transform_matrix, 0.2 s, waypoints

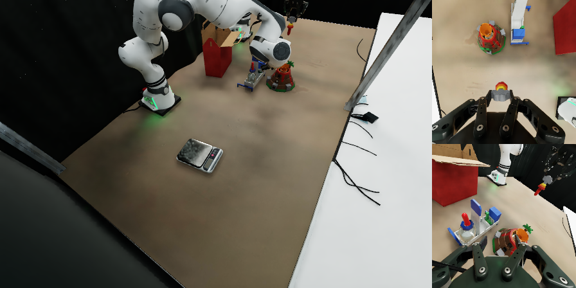R 503 -71 174, -29 74 -61, 71 59 37, 74. L 469 267 299, 0 0 -100, -100 -1 0, 49. Camera 811 -1087 771, -37 48 -80, 84 54 -6
right matrix: -0.637 0.713 -0.293 0.503 0.326 0.594 0.735 -0.071 0.698 0.373 -0.611 0.174; gripper: 0.074
left matrix: 0.010 -1.000 -0.002 0.469 -1.000 -0.010 0.003 0.267 -0.003 0.002 -1.000 0.299; gripper: 0.049

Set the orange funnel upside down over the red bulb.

right matrix: -0.526 0.787 -0.322 0.516 0.282 0.519 0.807 -0.060 0.802 0.334 -0.495 0.167
left matrix: 0.010 -1.000 -0.001 0.469 -1.000 -0.010 0.002 0.267 -0.002 0.001 -1.000 0.299; gripper: 0.008
